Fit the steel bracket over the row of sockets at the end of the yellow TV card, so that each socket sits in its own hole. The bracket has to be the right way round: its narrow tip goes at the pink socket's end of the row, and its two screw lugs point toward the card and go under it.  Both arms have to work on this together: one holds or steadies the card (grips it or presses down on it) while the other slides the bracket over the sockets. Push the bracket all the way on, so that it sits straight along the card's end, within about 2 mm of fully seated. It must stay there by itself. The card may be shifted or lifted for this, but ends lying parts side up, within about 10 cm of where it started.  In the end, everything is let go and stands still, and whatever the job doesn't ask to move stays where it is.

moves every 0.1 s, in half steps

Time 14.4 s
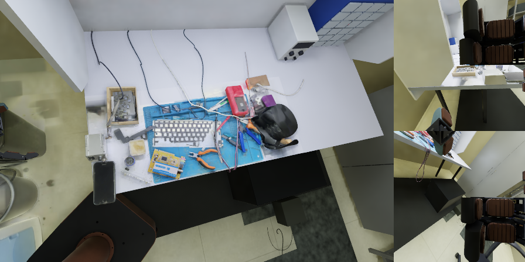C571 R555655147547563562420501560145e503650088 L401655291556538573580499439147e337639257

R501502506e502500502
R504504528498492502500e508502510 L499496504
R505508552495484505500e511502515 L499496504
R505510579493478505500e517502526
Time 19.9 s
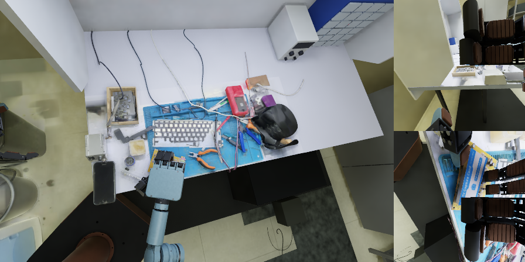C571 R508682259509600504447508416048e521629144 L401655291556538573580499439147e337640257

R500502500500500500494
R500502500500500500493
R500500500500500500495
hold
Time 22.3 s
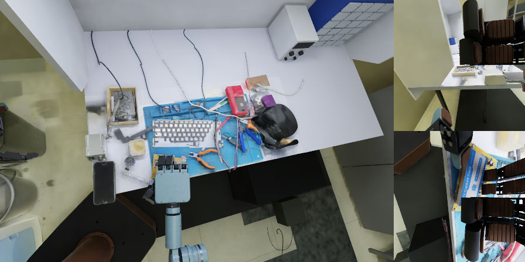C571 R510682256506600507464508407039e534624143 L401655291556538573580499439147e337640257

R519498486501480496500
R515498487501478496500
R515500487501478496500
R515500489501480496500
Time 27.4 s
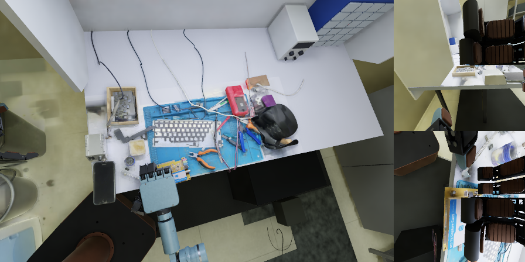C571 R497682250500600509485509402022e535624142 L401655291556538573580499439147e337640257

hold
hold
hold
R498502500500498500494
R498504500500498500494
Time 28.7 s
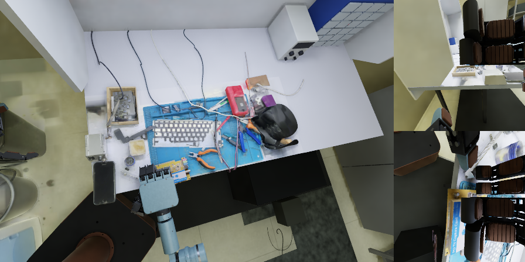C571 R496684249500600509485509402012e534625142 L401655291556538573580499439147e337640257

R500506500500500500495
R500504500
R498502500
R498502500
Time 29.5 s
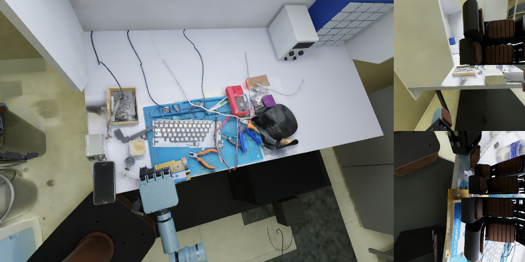C571 R496685249499600510485509402000e534625142 L401655291556538573580499439147e338640256

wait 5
R500494500 L525488481502492500494
R500488500 L549478464505484503494
R500474500 L559474456508482502495e507528457
R500464500 L558472458508482500500e505522460
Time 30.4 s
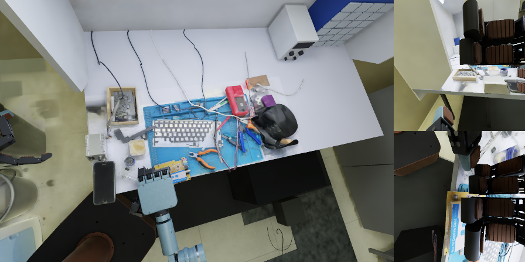C571 R495683249500600509486509401000e535625142 L409650286547536580586501449138e340644251

R512458501500506502500 L555474455506484501494
R522460501500510502500 L557472455506484501500
R542476503500520502500 L558474458508484502500
R560492505498530502500 L560474458508484502500
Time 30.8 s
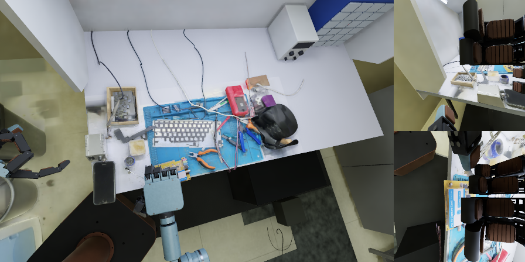C571 R503675250502600510474510404000e540626137 L422645275534534588592506462129e348649243

R565500502497534503500 L568480460506486499492
R565500502499534504500 L574486461506488499492
R563502502499534506500 L577496466504490501500
R563500504499534504500 L580502471502494500500
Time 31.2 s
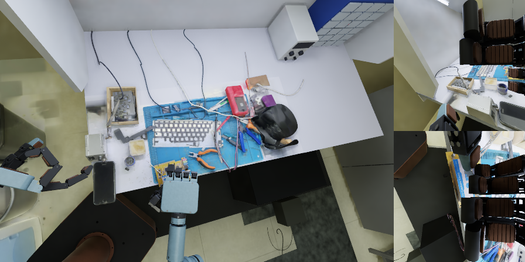C571 R516675251504600507453508412000e536633131 L436643268526531592595508470120e357650238

R565500504500534502500 L586510474
R562500505500532502500 L587518478
R562500505499534504500 L586522480
R564498506500534502500 L586522480
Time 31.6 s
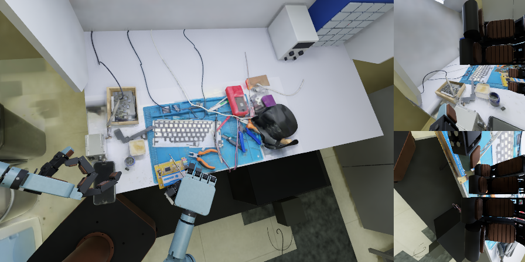C571 R531675252505600506432508427000e530636132 L454647264524530592596508472120e369650231

R564500506500532502500 L586522480
R564500506498532502500 L586522480
R542512503498524500500 L587524478
R518524504500514500500 L584524480
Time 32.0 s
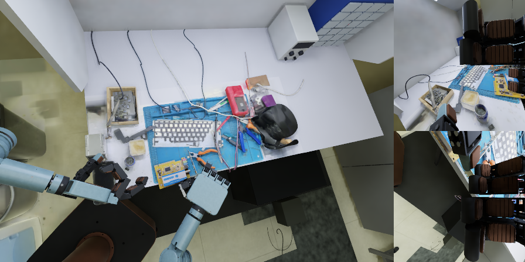C571 R544678252505600503417506445000e523634137 L475652260524530592596508472120e380646226

R508528502 L577522486
R500528500 L570528489
R498518500 L550532497
R500504500 L533532501
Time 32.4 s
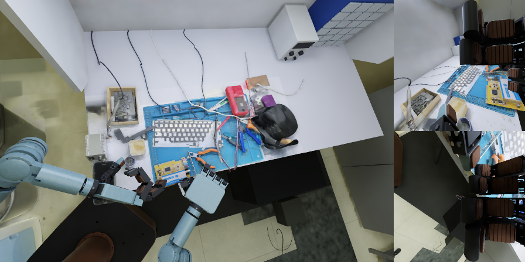C571 R544683252505600503416505446000e520633140 L488659259525531592596507472120e387643223

L530532504
L528532504
L516518501
L504504499
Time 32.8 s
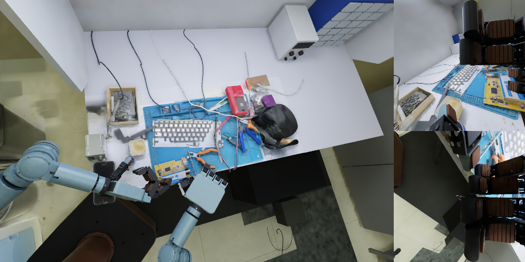C571 R544683252505600503416505446000e520633140 L492664259525531592596508472120e389642223

hold
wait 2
L500512500
L500522500
L498524500
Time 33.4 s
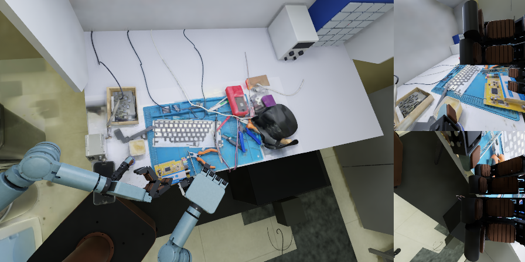C571 R544683252505600503416505446000e520633140 L493665260525530592596508472120e389642223

L498522500
L498518502
L498516500
L500516500
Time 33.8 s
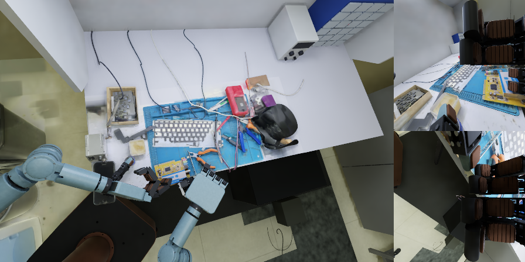C571 R544683252505600503416505446000e520633140 L493669259525530592596508471120e388643223

L500514500
R496500499 L495506497
R492500498 L491502496
R492502498 L489502495
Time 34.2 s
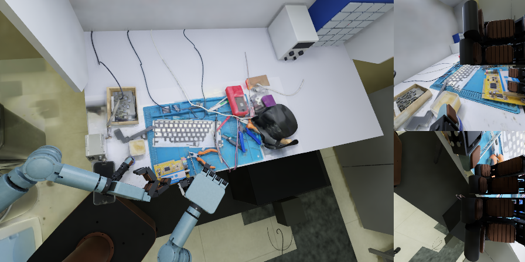C571 R544682252506600503416506447000e520633140 L492670260525530592596507472120e387643222

R496502501 L493500496
R494502501 L495502497
R492502498 L495502497
R492502498 L493500494
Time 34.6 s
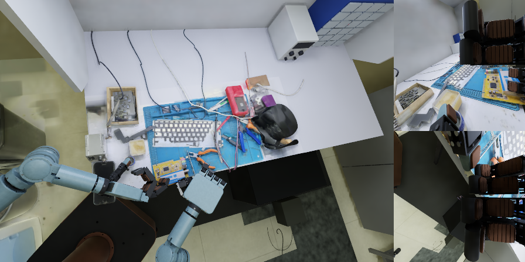C571 R543682252506600503416506447000e519633140 L491670259525530592596507472120e386644221

R494502499500498502500 L493500496
R494502499 L495502497
R494500501 L497502497
R494500499 L497500497
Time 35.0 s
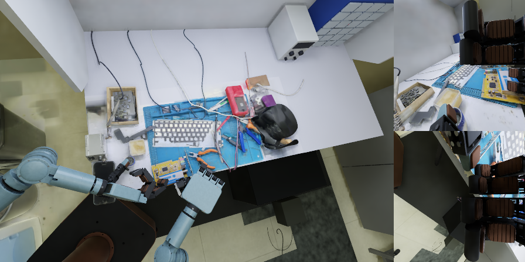C571 R541682252505600503416506446000e519634140 L490670258525530592596507472120e385645221

R494502499 L497500497
R494502499 L497502497
R496502499 L496500499
R496502499 L496500499
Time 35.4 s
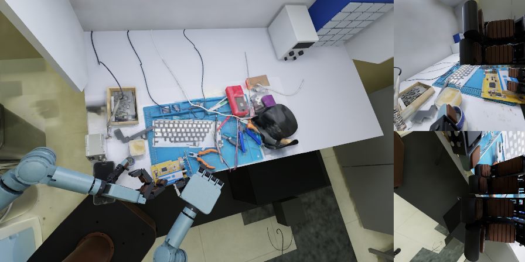C571 R541683252505600503416506446000e518634139 L489670258525530592596507472120e384645220

R496502499 L497500497
R494502499 L497502497
R494502499 L497502497
R494502499 L497502497
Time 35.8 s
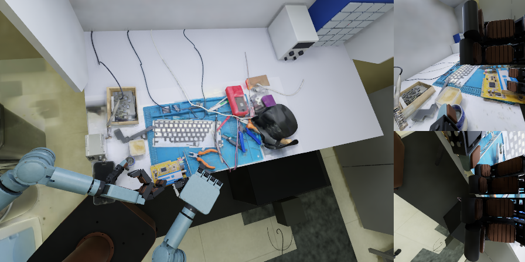C571 R540683252505600503416506446000e518634139 L488670258525530592596507472120e384645220

R496500499 L496500499
hold
hold
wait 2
R498502500 L498500498
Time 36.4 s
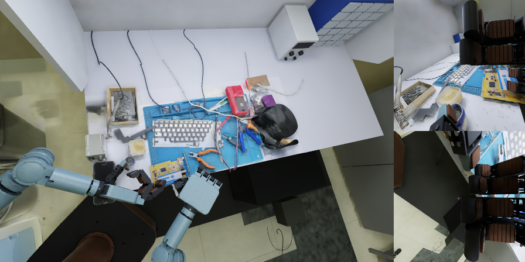C571 R539683251505600503416506446000e518634139 L488670258525530592596507472120e383645220

R496502501502500498500 L497500497
L494502499
R496500499 L494500499
R496500499 L496500499
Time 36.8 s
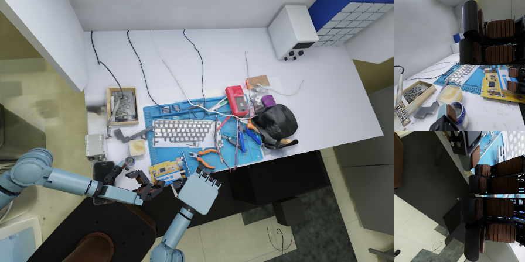C571 R539683251506600504416507446000e517634139 L487670257525530592596507472119e382646220

R496502501502500498500 L496500499
R496502501 L494500499
R494502499 L494500499
R496502499
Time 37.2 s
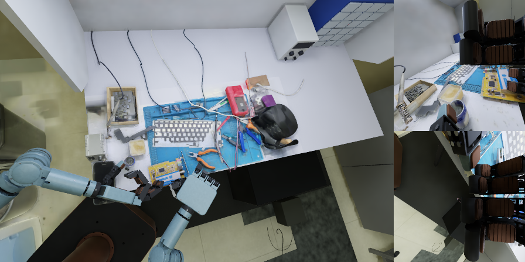C571 R538683252506600505416508446000e516634140 L486670257525530592596507472119e382646219

hold
hold
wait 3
R500504500
R500504500
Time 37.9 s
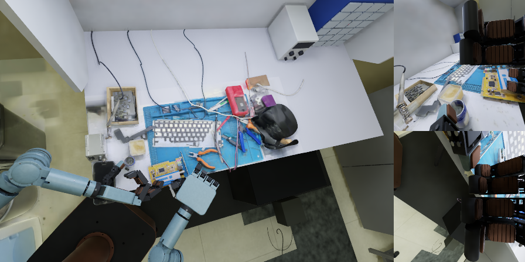C571 R537684252506600505416508446000e516634140 L486670257525530592596507472119e382646219

R500504498
R498504500
hold
hold
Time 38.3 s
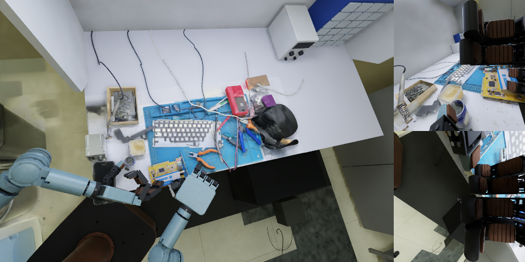C571 R537684252506600505416508446000e515634140 L486670257525530592596507472119e382646219

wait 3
R498500498
R497500497500500502500
R496502499
R496500499497500503500
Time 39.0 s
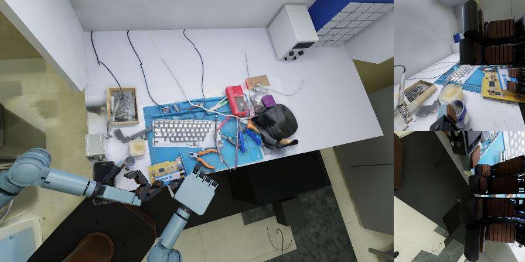C571 R536684252506600505416508446000e515634140 L486670257525530592596507472119e382646219

R497500497
hold
hold
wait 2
R500500498
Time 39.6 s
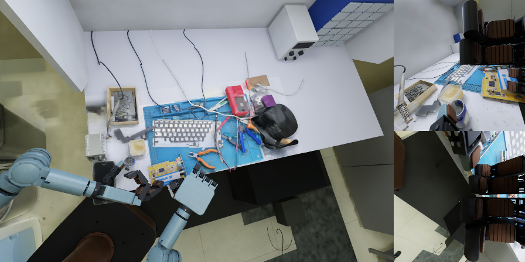C571 R536684251505600504416506446000e515635139 L486670257525530592596507472119e382646219

R503502497
hold
hold
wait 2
R498498500
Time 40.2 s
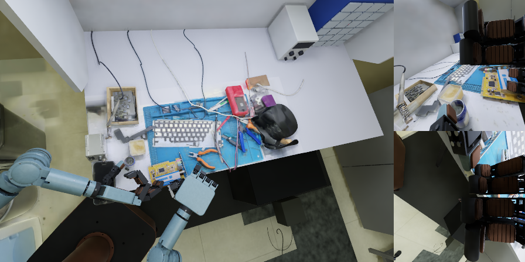C571 R536684251505600504416506446000e516635139 L486670257525530592596507472119e382646219

R496498501
R496500501
R496500499
R496500499
R494500499
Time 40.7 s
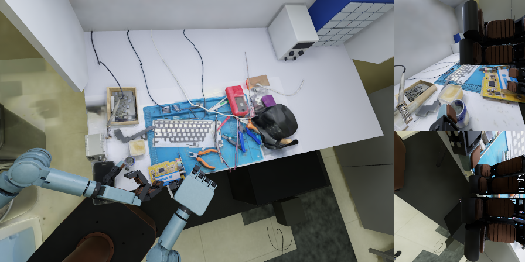C571 R535685251505600504416506446000e516635139 L486670257525530592596507472119e382646219

R496500499
hold
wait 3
R498498500
R496498499
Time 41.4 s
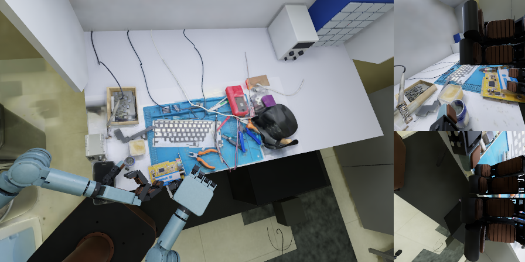C571 R535685250505600503416506446000e515635139 L486670257525530592596507472119e382646219

hold
hold
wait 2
R500500500500500500514
R502498500500500500513
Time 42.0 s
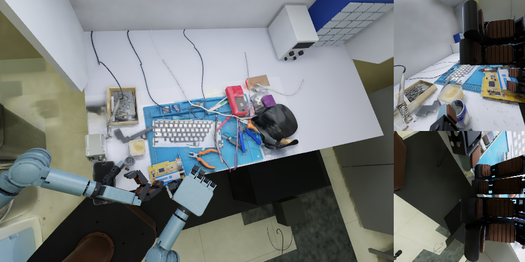C571 R535684250505600503416506446007e515635139 L486670257525530592596507472119e382646219

R504494501500500500515
R506490501500500500508
R503482507499502504511
R501478513498502508508
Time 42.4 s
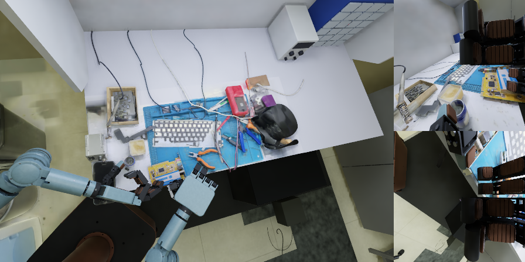C571 R535683251503600502416504447023e516635139 L486670257525530592596507472119e382646219

R499480514499500506500
R493488515495504513506
R486494515491508523506
R484492517493506521500
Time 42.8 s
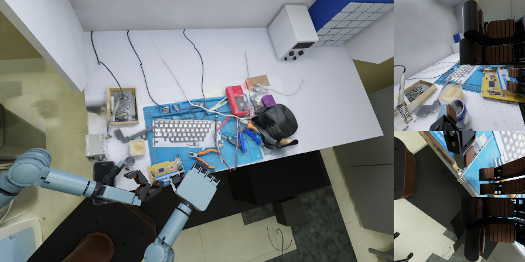C571 R534680253493600498414493449029e515633141 L486670257525530592596507472119e382646219

R484492515494506519506
R487494513494506519505
R487494513496504518500
R489496512495504515500
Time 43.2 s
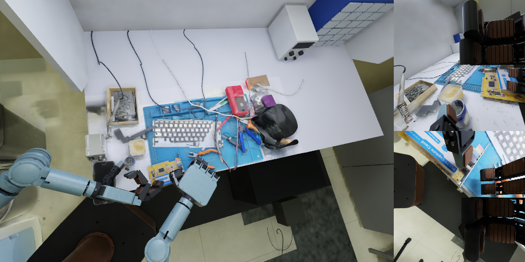C571 R531680256478597494414477454033e512630146 L486670257525530592596507472119e382646219

R494496507496502509500
R494498507499502506500
R492502507496504507500
R490500506496502509500
